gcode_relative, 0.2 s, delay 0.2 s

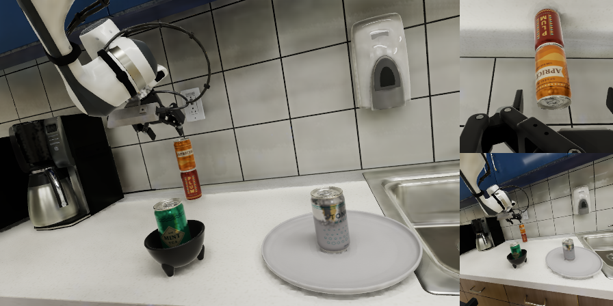R 680 189 231, 61 5 -79, -8 100 1, 88. Camera -40 -265 293, 92 35 -17, 32 -93 -19

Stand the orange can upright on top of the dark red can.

G91 G1 X-0.4 Y0.2 Z-0.2 A0.0 B0.0 C0.0 S87.2
